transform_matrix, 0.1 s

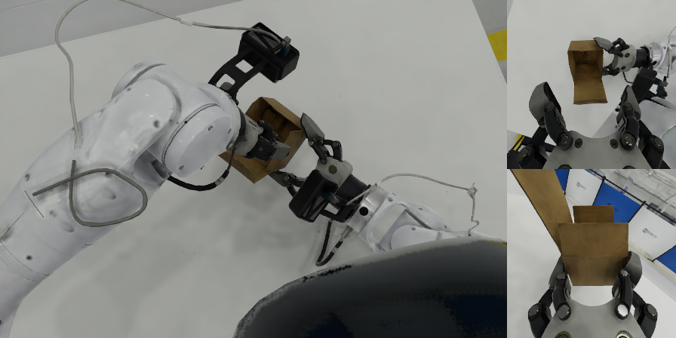R 446 -77 129, 82 58 0, 52 -73 44, 93. L 442 -27 256, 16 -43 -89, -84 -53 11, 102. Camera 171 49 1025, 27 -8 -96, -27 -96 0
right matrix: -0.253 0.521 0.815 0.446 0.357 -0.733 0.579 -0.077 0.899 0.438 -0.001 0.129; gripper: 0.093
left matrix: 0.520 -0.840 0.155 0.442 -0.732 -0.532 -0.426 -0.027 0.441 0.108 -0.891 0.256; gripper: 0.102

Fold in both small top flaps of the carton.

right matrix: -0.254 0.519 0.816 0.446 0.357 -0.734 0.578 -0.077 0.899 0.438 0.001 0.130; gripper: 0.070
left matrix: 0.520 -0.839 0.158 0.447 -0.729 -0.533 -0.429 -0.035 0.444 0.108 -0.890 0.229
